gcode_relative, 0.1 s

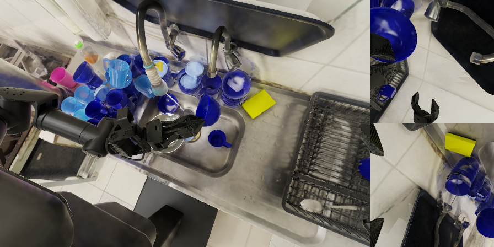R 435 -435 423, 68 68 -28, -19 53 83, 95. L 331 -92 363, 59 -80 -1, -74 -55 38, 3. Camera 217 -174 866, 18 24 -95, 37 -92 -16

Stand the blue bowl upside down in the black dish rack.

T1 G91 G1 X-3.5 Y18.7 Z16.1 A3.2 B-1.4 C1.3 S94.6
T2 G91 G1 X-1.4 Y-12.6 Z20.8 A-3.6 B-1.7 C-1.4 S0.0
